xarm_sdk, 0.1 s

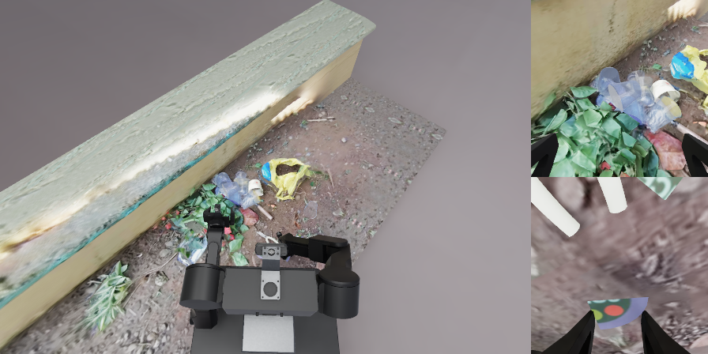R 302 -111 45, -19 -11 -98, 45 -89 2, 37. L 439 238 325, 92 1 -38, 0 -100 -4, 99. Camera -165 29 1596, 53 0 -85, 3 -100 2
right.set_servo_cartesian([301.6, -111.0, 45.2, 179.0, 12.6, 26.7])
right.set_gripper_position(312)
left.set_servo_cartesian([438.6, 238.4, 325.1, -174.5, -67.3, -5.1])
left.set_gripper_position(841)

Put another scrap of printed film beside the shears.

right.set_servo_cartesian([297.2, -74.0, 52.0, 179.6, 11.2, 27.2])
right.set_gripper_position(279)
